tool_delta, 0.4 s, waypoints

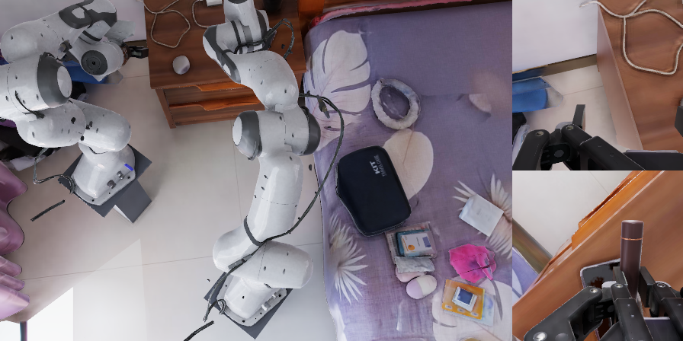R -48 1785 953, 1 100 -1, -82 1 58, 19. L -408 1720 941, 8 81 58, 99 0 -13, 88. Camera 2303, 0 96 29, 100 0 0

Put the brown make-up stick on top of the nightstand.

R516564516499500480481 L501500502500499500501
